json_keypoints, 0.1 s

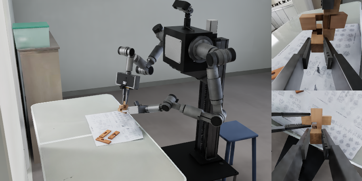R 403 -7 146, 18 14 -97, 45 -89 -5, 18. L 413 30 97, 50 -80 -33, -86 -43 -27, 18. Camera 950 1674 864, -32 -88 -34, -94 35 0
{"right": {"points": [381.0, -24.5, 262.6, 394.6, 9.6, 146.8, 411.6, -24.0, 145.0]}, "left": {"points": [352.2, 125.5, 137.5, 396.3, 21.8, 92.3, 428.8, 38.1, 102.4]}}

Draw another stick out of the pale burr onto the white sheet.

{"right": {"points": [380.9, -24.3, 262.7, 398.5, 1.8, 146.5, 407.6, -16.0, 145.6]}, "left": {"points": [354.6, 126.4, 137.6, 406.8, 26.7, 94.7, 424.0, 35.4, 100.2]}}
